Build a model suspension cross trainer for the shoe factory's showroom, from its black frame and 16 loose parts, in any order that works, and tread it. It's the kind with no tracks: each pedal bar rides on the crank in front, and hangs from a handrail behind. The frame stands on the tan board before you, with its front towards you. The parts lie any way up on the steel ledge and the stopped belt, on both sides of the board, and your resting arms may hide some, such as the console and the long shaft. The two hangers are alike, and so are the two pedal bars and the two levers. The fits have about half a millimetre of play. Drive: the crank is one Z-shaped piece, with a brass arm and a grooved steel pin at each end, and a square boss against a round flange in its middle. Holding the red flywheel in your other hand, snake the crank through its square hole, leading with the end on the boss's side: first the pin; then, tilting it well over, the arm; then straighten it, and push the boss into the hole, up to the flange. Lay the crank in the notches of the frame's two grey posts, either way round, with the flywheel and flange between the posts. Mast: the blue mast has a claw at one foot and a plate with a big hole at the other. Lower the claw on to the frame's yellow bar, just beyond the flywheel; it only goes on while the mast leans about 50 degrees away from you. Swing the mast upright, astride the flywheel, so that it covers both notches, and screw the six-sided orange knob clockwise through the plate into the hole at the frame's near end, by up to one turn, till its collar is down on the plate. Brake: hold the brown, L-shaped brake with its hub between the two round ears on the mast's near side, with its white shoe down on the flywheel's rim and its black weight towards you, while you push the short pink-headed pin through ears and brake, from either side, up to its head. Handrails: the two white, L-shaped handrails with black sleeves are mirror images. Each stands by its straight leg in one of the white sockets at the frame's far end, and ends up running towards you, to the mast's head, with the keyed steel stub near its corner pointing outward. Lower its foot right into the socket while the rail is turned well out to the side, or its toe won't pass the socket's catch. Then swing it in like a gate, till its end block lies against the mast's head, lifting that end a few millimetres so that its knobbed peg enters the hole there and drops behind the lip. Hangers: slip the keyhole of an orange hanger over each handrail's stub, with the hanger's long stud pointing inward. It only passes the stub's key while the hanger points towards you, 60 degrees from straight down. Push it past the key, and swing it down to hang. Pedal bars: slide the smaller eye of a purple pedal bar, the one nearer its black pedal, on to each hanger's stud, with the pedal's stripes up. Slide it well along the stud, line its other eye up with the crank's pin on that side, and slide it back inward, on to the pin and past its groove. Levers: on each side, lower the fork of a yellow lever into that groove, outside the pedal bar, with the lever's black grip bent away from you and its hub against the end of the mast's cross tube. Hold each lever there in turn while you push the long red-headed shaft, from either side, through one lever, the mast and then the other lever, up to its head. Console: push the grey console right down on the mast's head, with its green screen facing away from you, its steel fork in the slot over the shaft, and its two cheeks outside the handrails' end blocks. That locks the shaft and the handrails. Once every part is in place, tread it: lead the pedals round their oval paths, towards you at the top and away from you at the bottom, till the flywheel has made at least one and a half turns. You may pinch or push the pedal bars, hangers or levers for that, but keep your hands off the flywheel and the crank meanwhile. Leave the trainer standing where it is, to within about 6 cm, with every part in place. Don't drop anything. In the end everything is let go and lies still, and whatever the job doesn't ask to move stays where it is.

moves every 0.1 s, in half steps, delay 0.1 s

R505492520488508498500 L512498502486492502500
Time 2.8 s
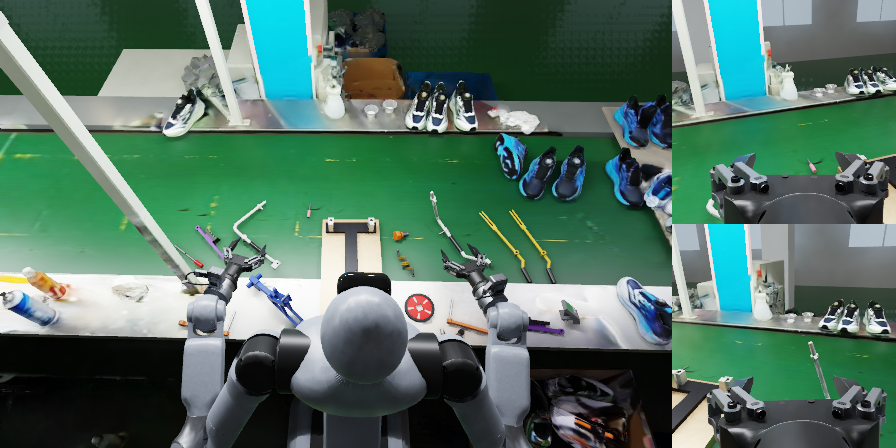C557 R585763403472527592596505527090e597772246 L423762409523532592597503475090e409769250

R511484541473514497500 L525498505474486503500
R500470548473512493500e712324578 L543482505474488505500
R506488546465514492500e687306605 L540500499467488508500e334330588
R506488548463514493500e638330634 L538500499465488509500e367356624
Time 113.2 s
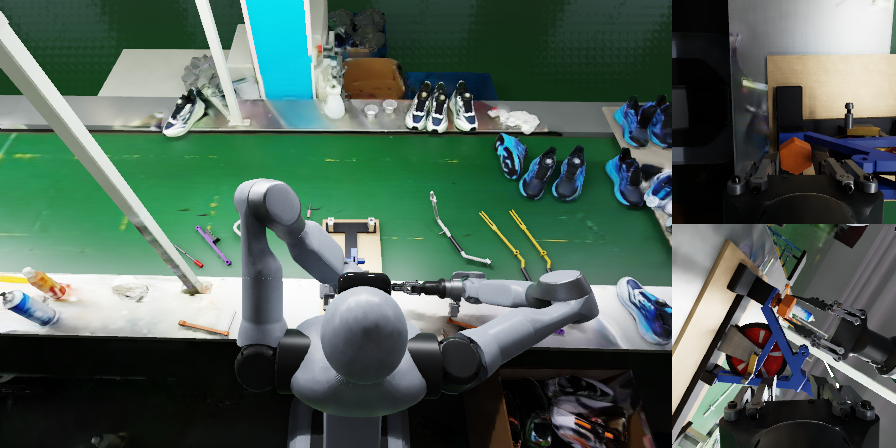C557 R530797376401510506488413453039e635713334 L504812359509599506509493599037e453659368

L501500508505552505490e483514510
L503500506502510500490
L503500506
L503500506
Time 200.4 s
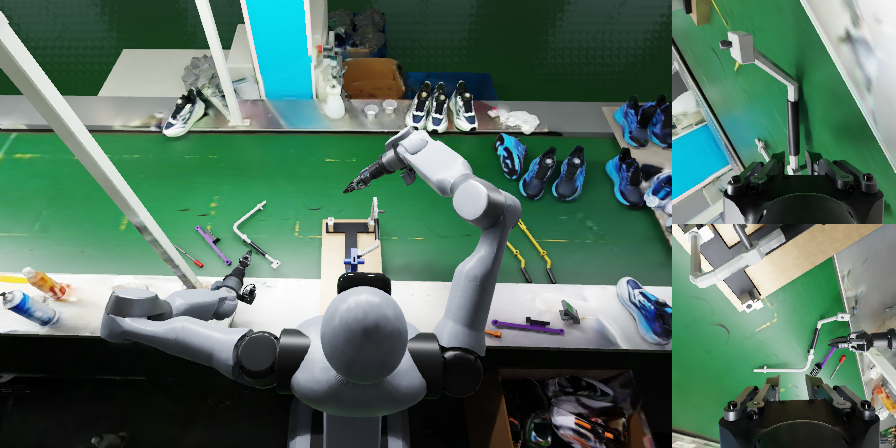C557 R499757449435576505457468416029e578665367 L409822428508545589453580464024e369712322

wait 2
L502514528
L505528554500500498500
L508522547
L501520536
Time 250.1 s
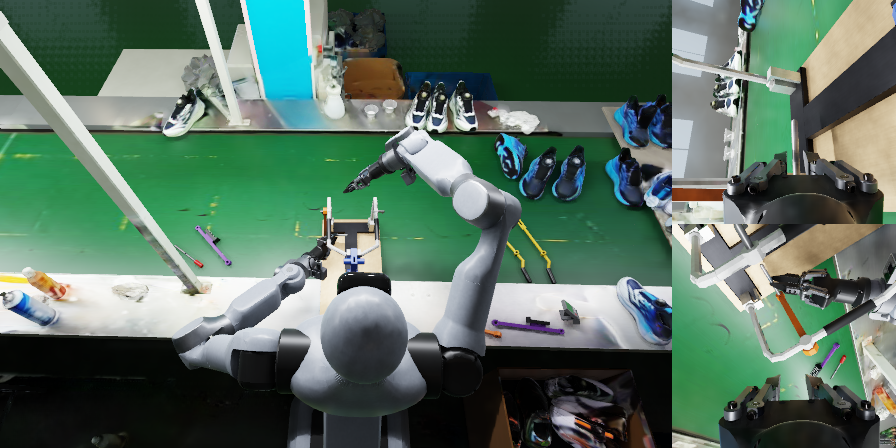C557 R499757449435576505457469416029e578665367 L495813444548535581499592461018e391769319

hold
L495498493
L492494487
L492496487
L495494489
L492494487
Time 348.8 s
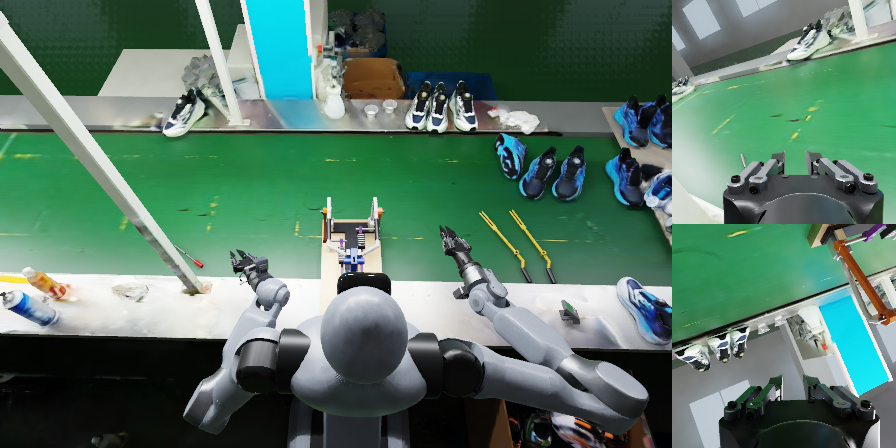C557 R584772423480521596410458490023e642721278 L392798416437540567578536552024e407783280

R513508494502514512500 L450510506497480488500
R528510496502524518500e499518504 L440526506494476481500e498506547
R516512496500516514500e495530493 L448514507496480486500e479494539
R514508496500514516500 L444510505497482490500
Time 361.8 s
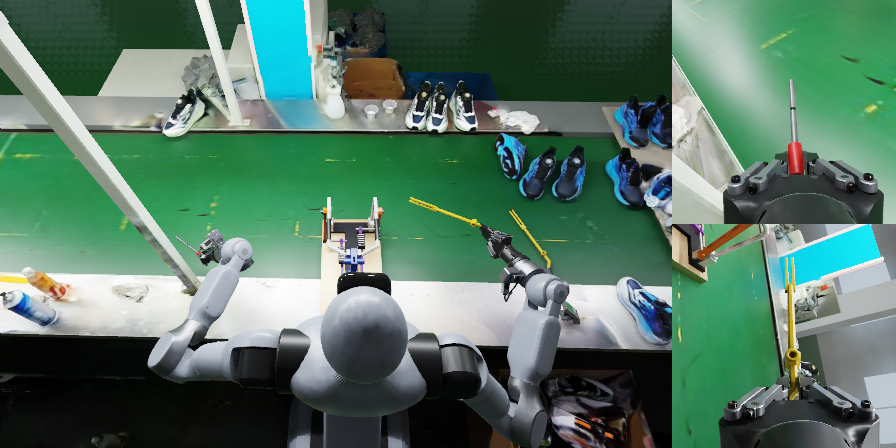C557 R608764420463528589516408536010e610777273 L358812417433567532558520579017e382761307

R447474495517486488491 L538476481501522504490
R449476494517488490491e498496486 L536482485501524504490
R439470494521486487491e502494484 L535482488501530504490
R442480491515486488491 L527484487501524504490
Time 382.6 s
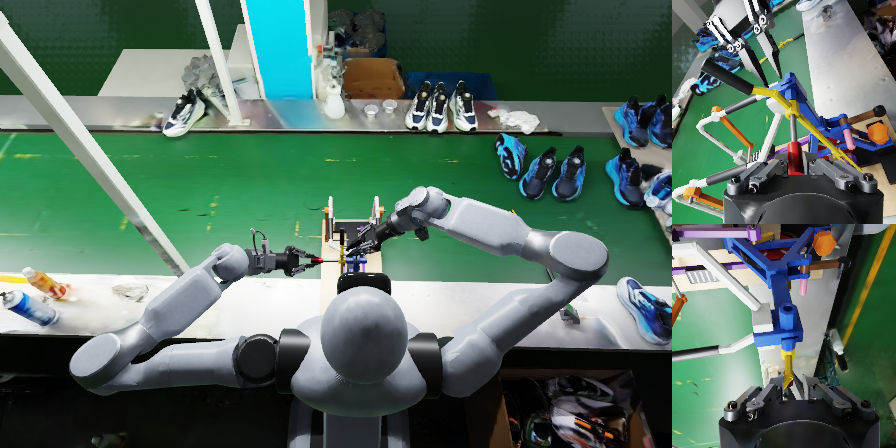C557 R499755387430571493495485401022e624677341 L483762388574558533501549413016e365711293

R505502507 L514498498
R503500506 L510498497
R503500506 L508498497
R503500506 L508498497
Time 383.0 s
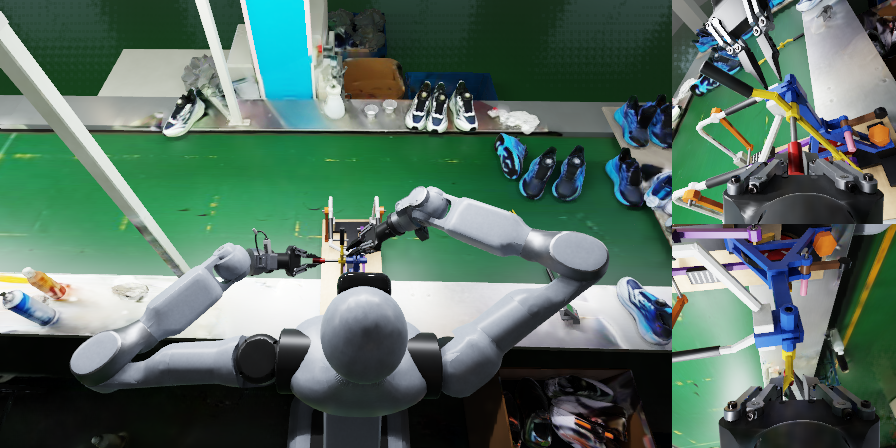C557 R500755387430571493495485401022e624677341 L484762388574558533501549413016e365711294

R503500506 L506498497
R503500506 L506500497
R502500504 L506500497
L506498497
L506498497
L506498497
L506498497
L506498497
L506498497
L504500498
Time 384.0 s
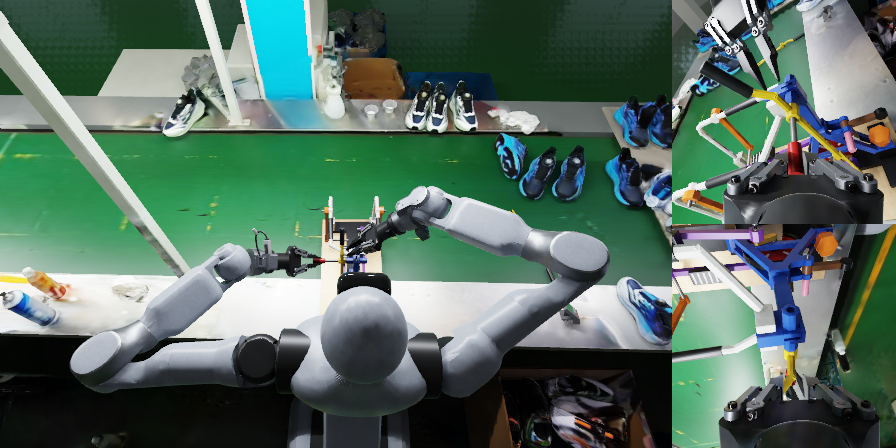C557 R500755388430571493494485401022e624677341 L484762388574558533501549413016e365711294

L504500499
hold
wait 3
R515498506498510512500
R530496510497520525500
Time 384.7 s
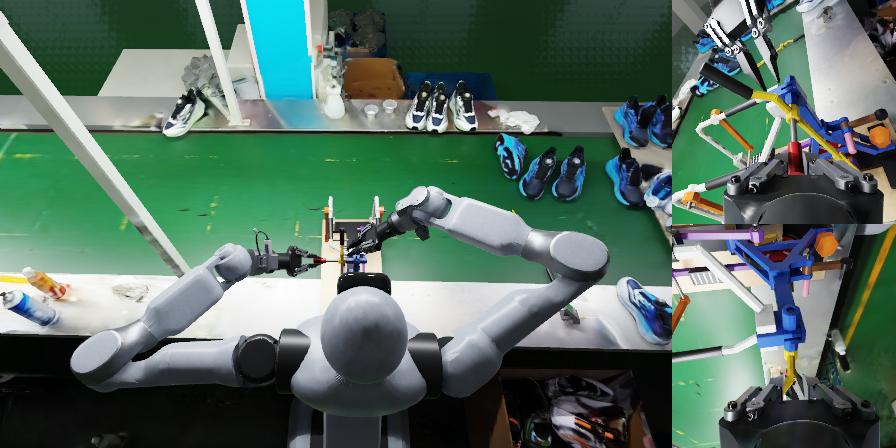C557 R500755388430571494494486401022e624677341 L485762388574558533501549413016e365711294

R537502507494524529500
R534500502492522529500
R539502503492524529500
R541504505494526529500
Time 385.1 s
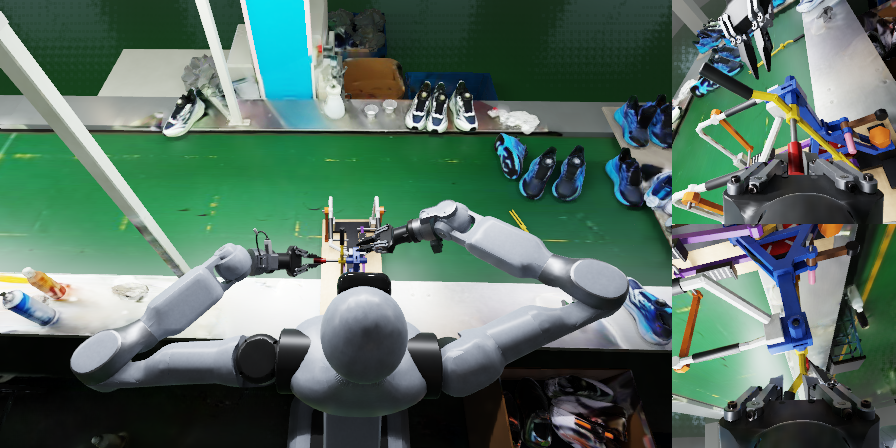C557 R508753392416554506480480404022e635690326 L485762388575558533501549413016e365711294

R543508503491526527500
R543508505491526527500
R545508506491528525500
R549512504489528526500
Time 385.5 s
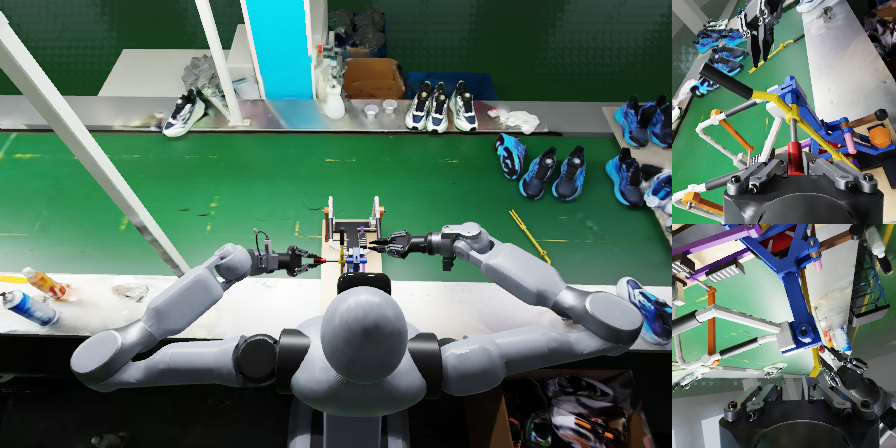C557 R516754394410539520468472409022e642700312 L485762388575558533501549413016e365711294

R549512504489526526500
R551516506489528524500
R553516507489528524500
R555516505487528524500
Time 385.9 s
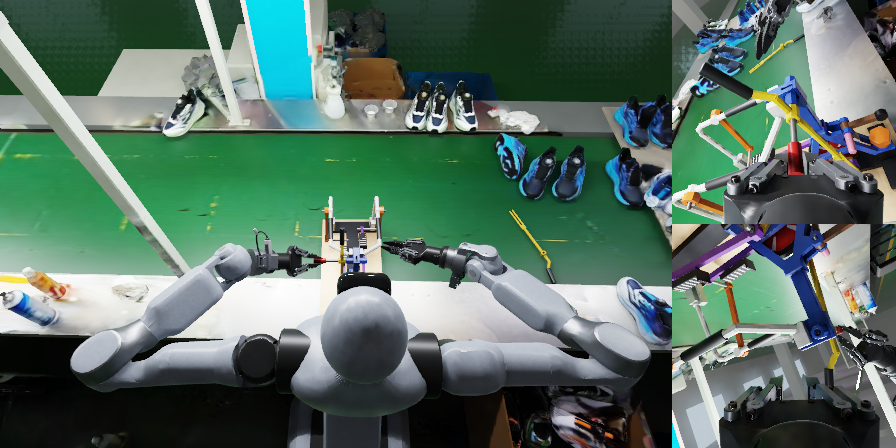C557 R528756396411523539455458421022e644709295 L485762388575558533501549413016e365711294

R557518507487530522500
R557520507489530522500
R559520507487528522500e494498456
R561522506485528522500e493492463
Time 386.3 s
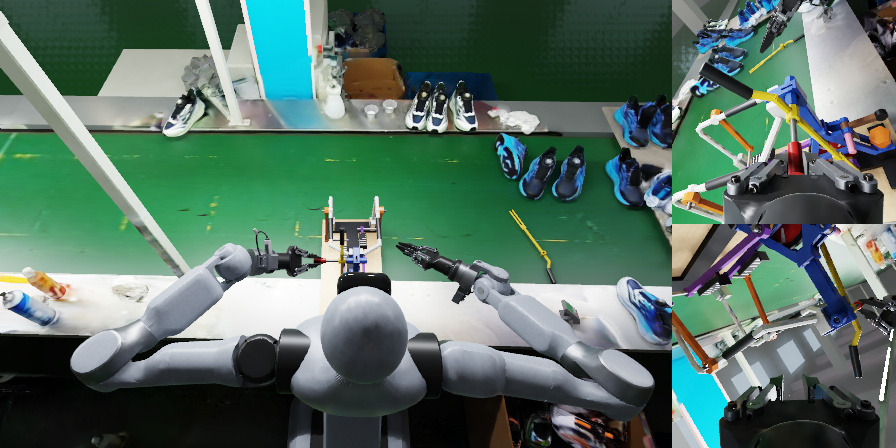C557 R540759398418513556447444436022e643714282 L485762388575558533501549413016e365711294

R564524508486530520500
R566526508486530520500
R563526506484528520500
R566526508484530520500
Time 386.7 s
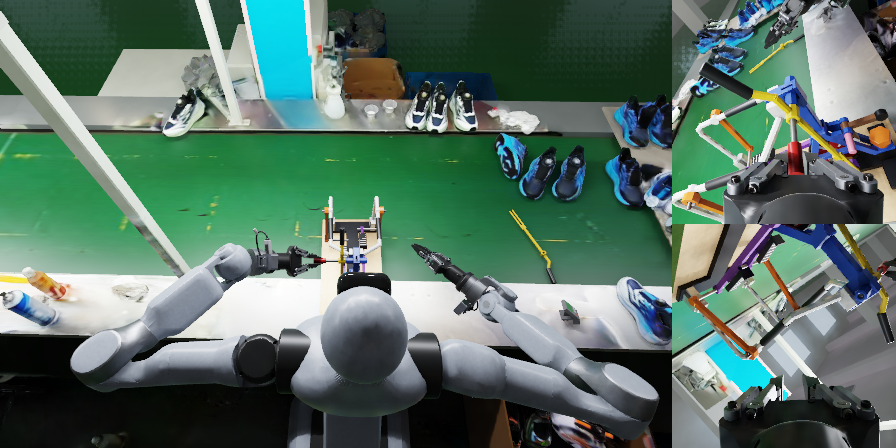C557 R553763400430508571445430454022e642713275 L485762388575558533501549413016e365711294

R567528508484530518500
R565530506484528518500e496486484
R537516503491516511500e500484498
R536518501489514509500
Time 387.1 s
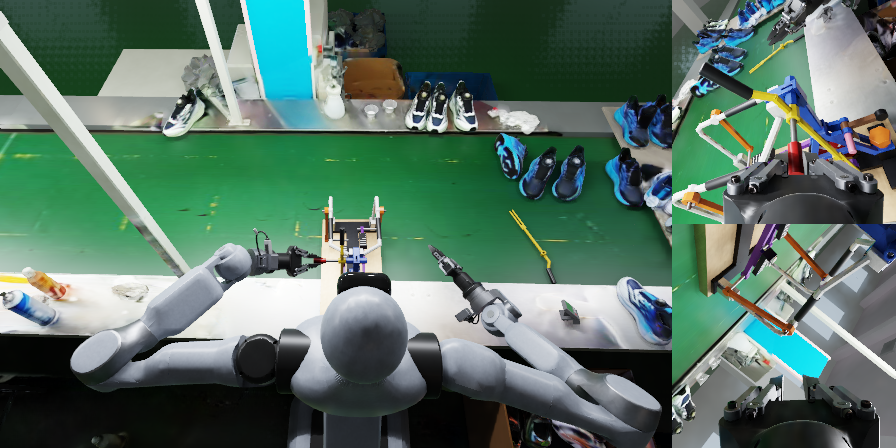C557 R567769402445508583447419473022e640713269 L485762388575558533501549413016e365711294

R558520509486524516500
R543516505491518511500
R539518503489516511500
R557522507486524516500
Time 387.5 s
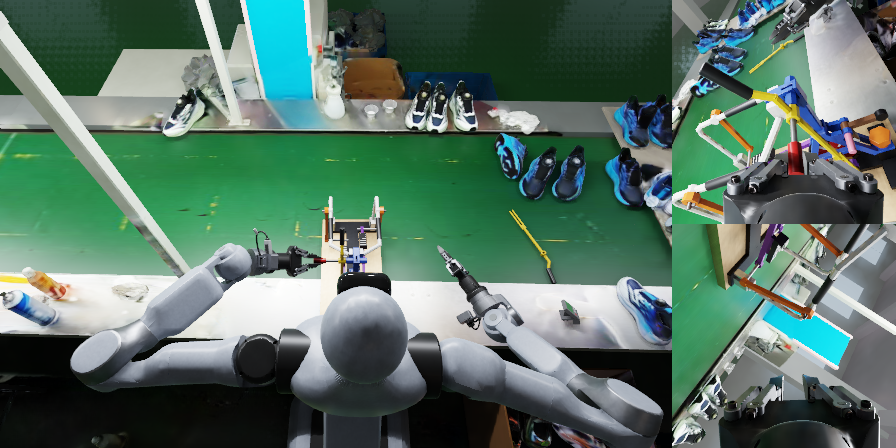C557 R576772403456510589452413486022e639712267 L485762388575558533501549413016e365711294

R541516503491516511500e500490500
R539516503491516511500e501486504
R558524509486522514500
R545518504489516509500
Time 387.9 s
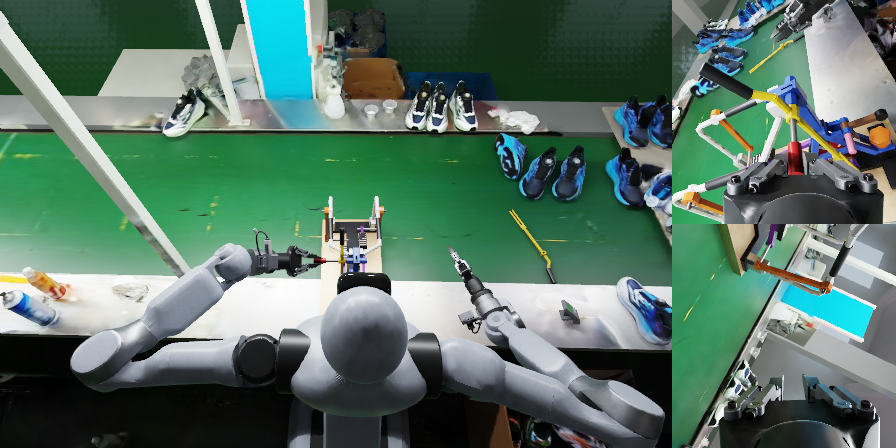C557 R586776405468514594460408500022e639711266 L485762388575558533501549413016e365711294

R545516504489516511500
R560522509486522516500
R545514506491516509500
R547514508491516509500e502492504
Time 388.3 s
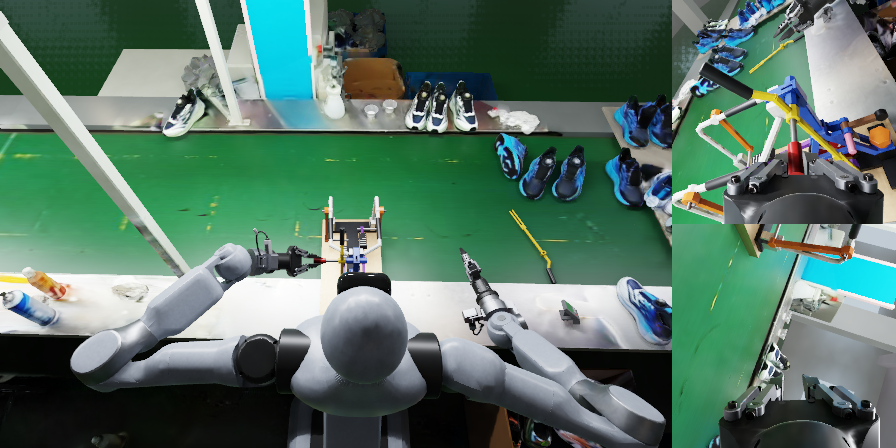C557 R595781405478521595469406513022e638711264 L485762388575558533501549413016e365711294

R564522508486522516500e503490506
R547520506489516511500
R545518506489516511500
R559526507486522514500
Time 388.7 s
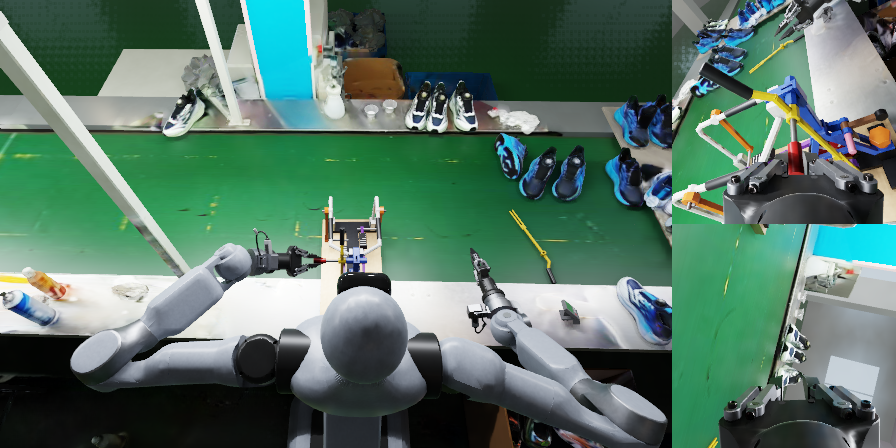C557 R606785407489528596481405525022e638710264 L485762388575558533501549413016e365711294

R549514508491516509500
R549514508489516511500
R564522508486522516500
R551512508491516511500e503494510
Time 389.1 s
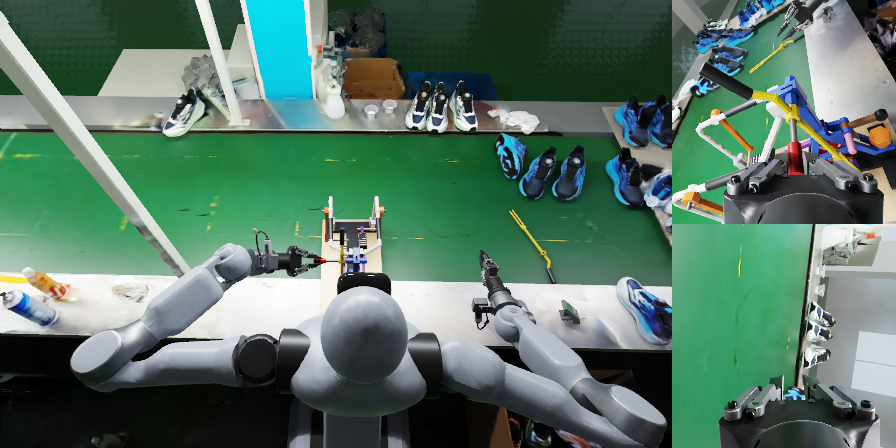C557 R617790408499537593495407536022e638711264 L485762388575558533501549413016e365711294

R551514508491516511500e506492513
R560524509486520516500
R551520508489516511500
R552514510491516511500
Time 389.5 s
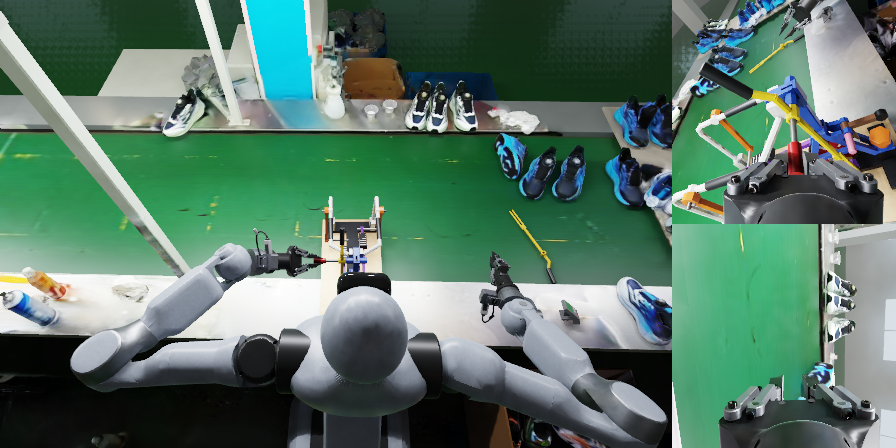C557 R628794409506545589509411544022e639711266 L485762388575558533501549413016e365711294

R562524508488520516500
R554514509491516511500
R556514509492516513500
R564520510488520518500
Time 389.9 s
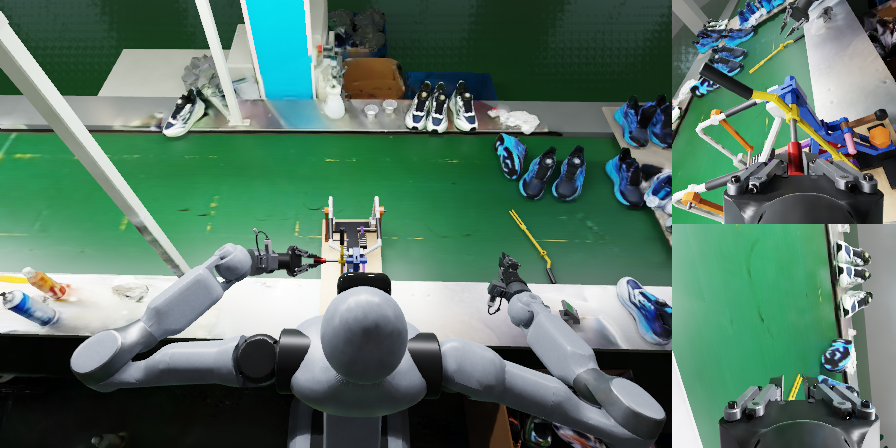C557 R637798410511552585522415549022e640711268 L485762388575558533501549413016e365711294

R556514511491516511500e507492525
R556514511491516511500e508490529
R563526506488520518500
R557516507492516513500
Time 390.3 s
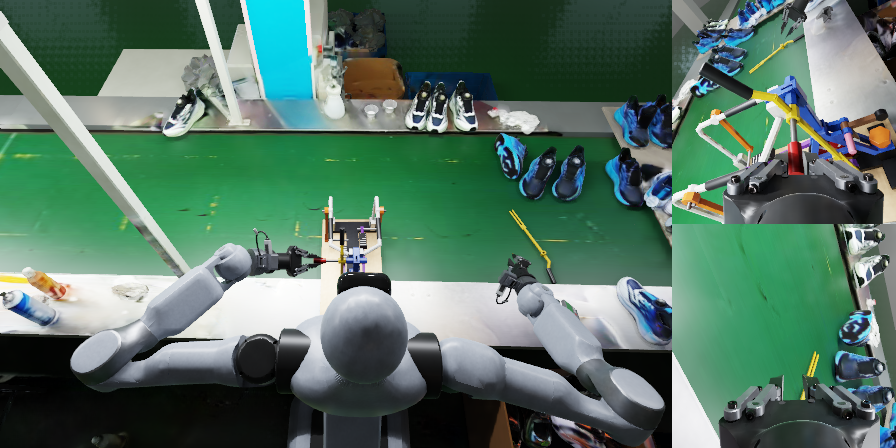C557 R649803411515561578540424552022e641711273 L485762388575558533501549413016e365711294

R558516509492516513500
R564522510488520520500
R556514511492516513500
R560512511494516513500
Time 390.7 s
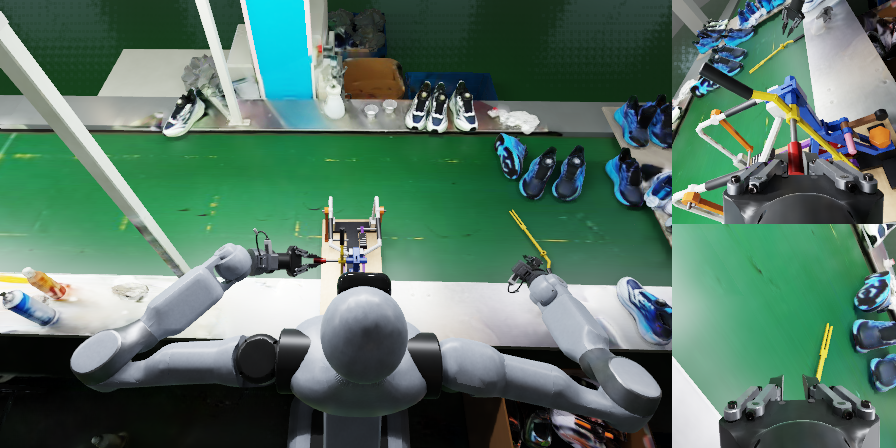C557 R660808412517569570555434552022e643711279 L485762388575558533501549413016e365711294

R564522508490520519500
R559516507494518515500
R559516507494516515500
R565524506490518519500
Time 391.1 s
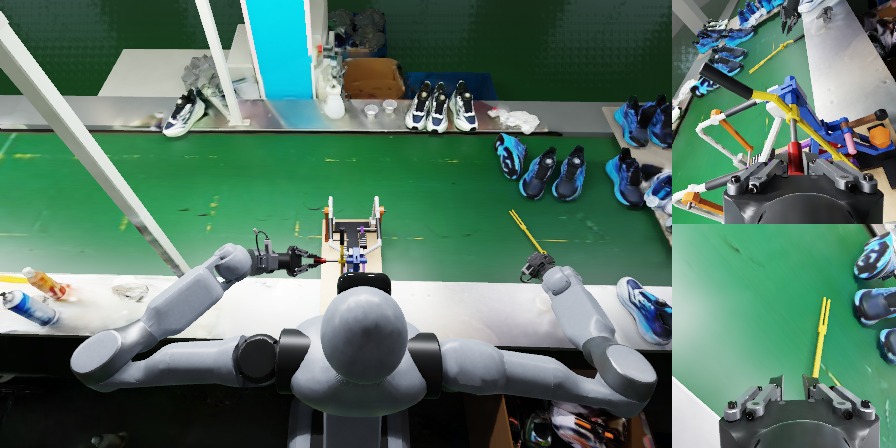C557 R671812414515575564569445547022e644711286 L485762388575558533501549413016e365711294

R560516509494516513500
R559516507494516515500
R557522503492518519500
R561516504494516513500
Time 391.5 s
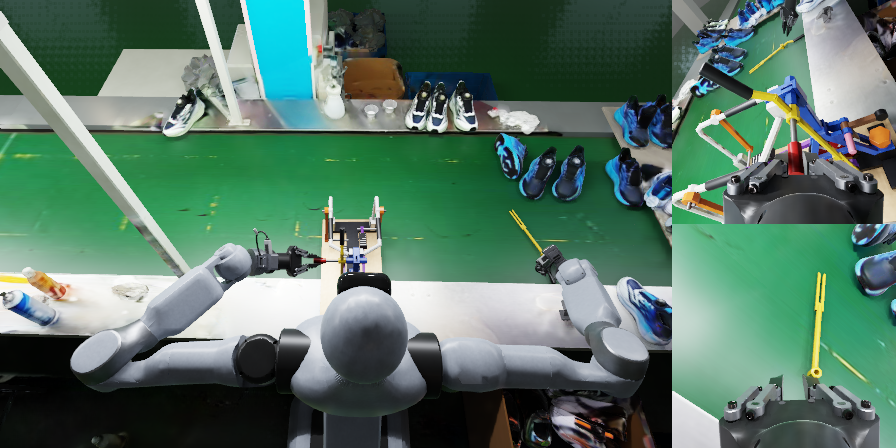C557 R681815416512580559581458542022e644711295 L485762388575558533501549413016e365711294

R538512499497510506500
R532510498497508506500
R528512500497508508500
R531510504497508506500e497514525
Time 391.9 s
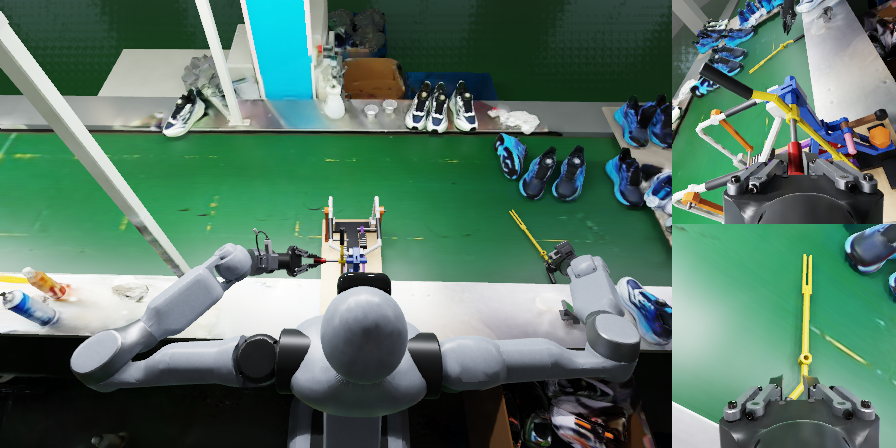C557 R688817416510582556586465536022e644711303 L485762388575558533501549413016e365711294

R524510499497506506500e498514518
R520506501499506506500
R518506502499506504500
R516506502499506504500
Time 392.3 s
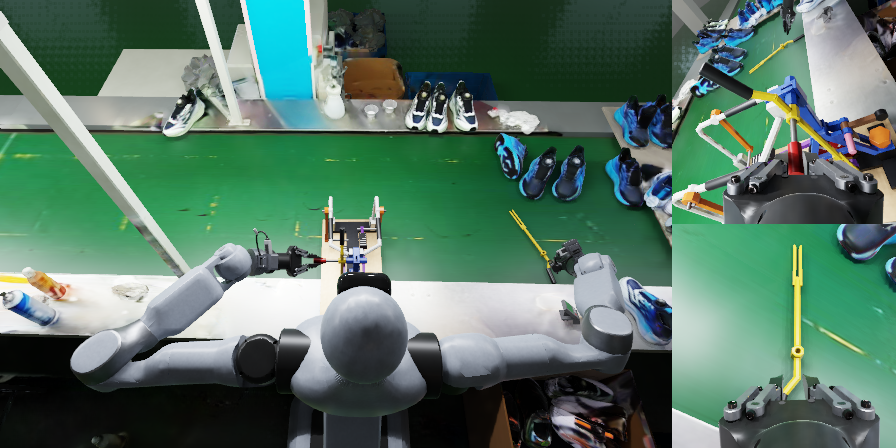C557 R693819417508584554589470533022e643713307 L485762388575558533501549413016e365711294

R514506502499504504500
R514506500499504504500
R510506499
R504504499
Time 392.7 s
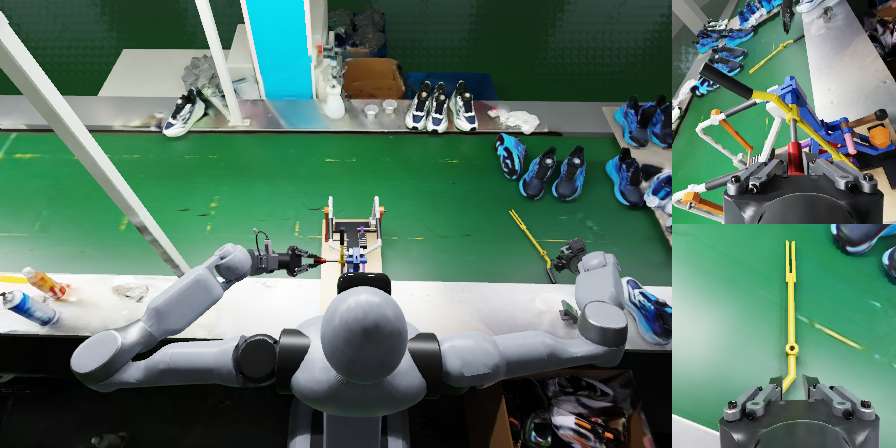C557 R695819417507584553591473531022e643713311 L485762388575558533501549413016e365711294

hold
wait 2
R502528516
R506552530498500502500
R507548523
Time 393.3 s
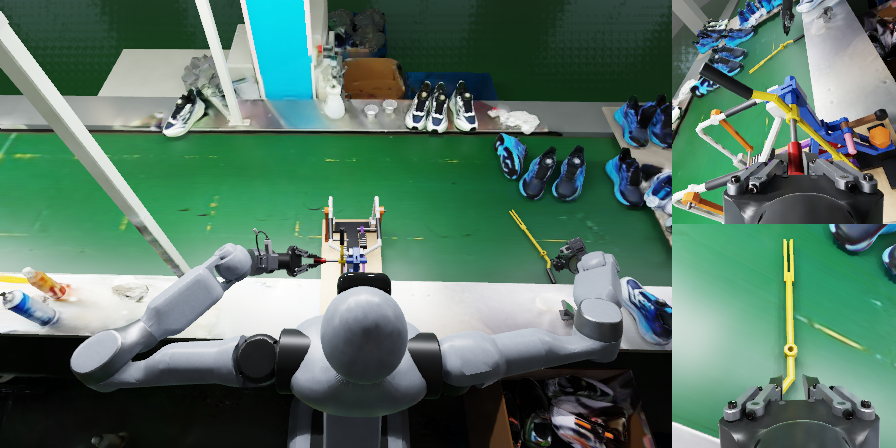C557 R696821419507584554591473530022e642714313 L485762388575558533501549413016e365711294

R516540516
R518540516
R508532517
R507518509
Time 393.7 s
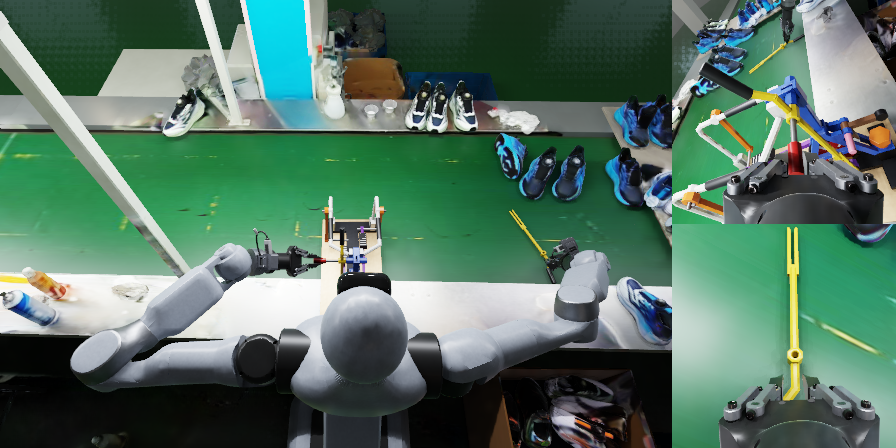C557 R696832425506585553591474531022e638722326 L485762388575558533501549413016e365711294

R510506503
R504504503
R501502504
hold
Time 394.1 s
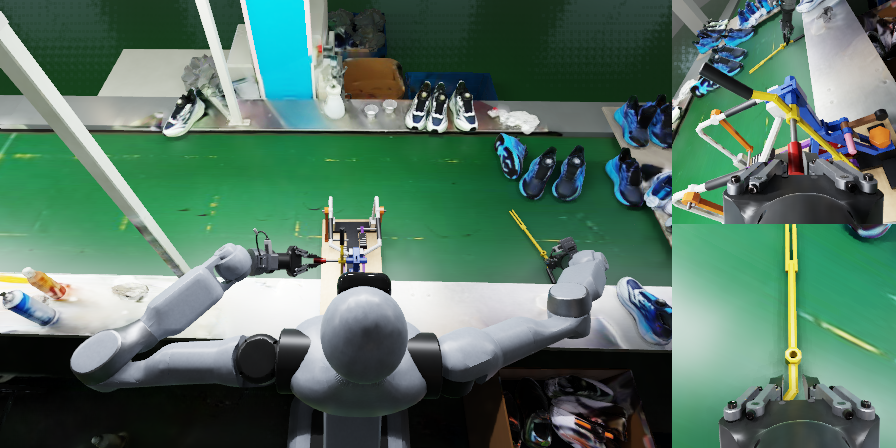C557 R697834425506585552591474531022e637725329 L485762388575558533501549413016e365711294

R500500502500500502478
R500500502500500502478
R502498502502502500488
R500498500502502500491
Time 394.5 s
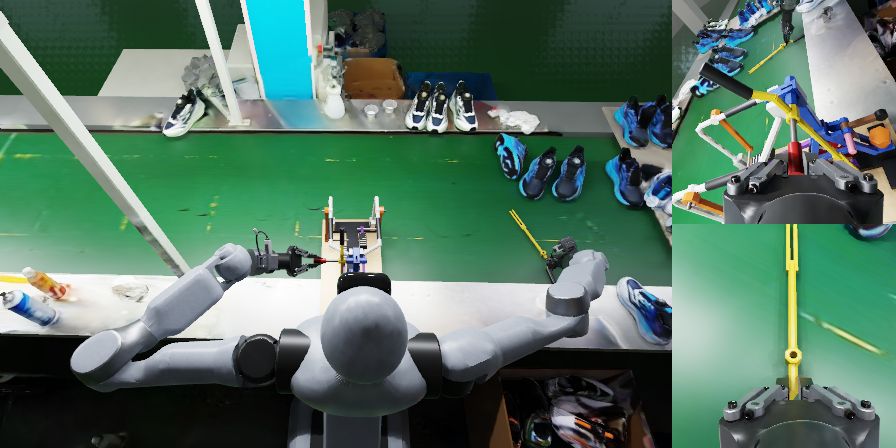C557 R697834426506585552592475531010e636725329 L485762388575558533501549413016e365711294

R498498500500500500491
R498498502500500500491
R500488502
R498478502
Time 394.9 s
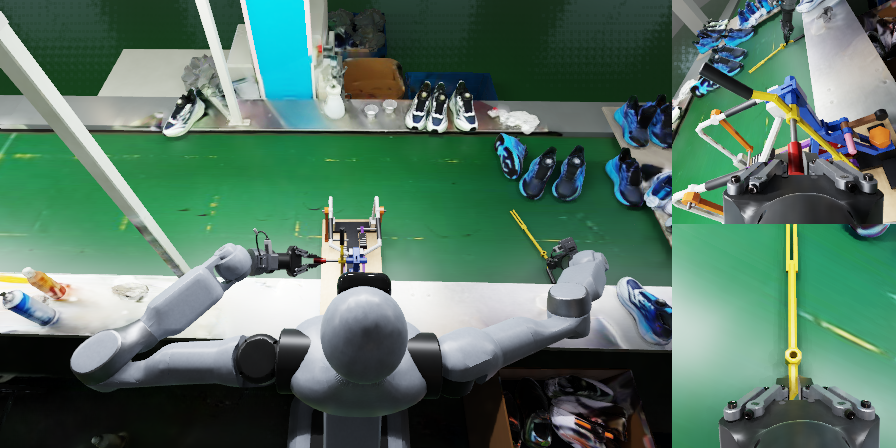C557 R697834425506585552592474531010e637724328 L485762388575558533501549413016e365711294

R500458502
R500446502
R499438506
R497436504
